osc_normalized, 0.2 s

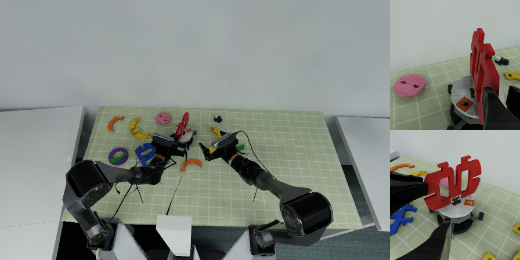R 340 -105 173, 77 54 -34, 58 -82 1, 98. L 364 49 144, 91 -33 -26, -34 -94 0, 16. Camera -128 -32 944, 55 0 -83, 3 -100 2

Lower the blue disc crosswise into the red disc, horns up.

[0.000, 0.000, 0.000, 0.000, 0.000, 0.000, -0.96, -0.039, 0.014, 0.011, 0.000, 0.000, 0.000, 0.71]
